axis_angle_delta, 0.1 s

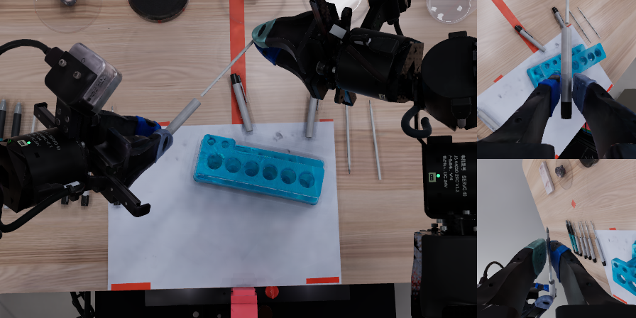R 347 -22 183, 39 80 -46, -33 -35 -88, 2. L 250 77 184, 30 -70 -65, -62 -66 43, 9. Camera 157 8 698, 13 -1 -99, -3 -100 0

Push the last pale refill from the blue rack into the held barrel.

right position: -0.3 0.3 -0.1; rotation: -0.99 0.01 0.13 0.4; gripper: 0.0
left position: 0.0 0.0 0.0; rotation: -0.18 0.98 0.01 0.1; gripper: 0.0
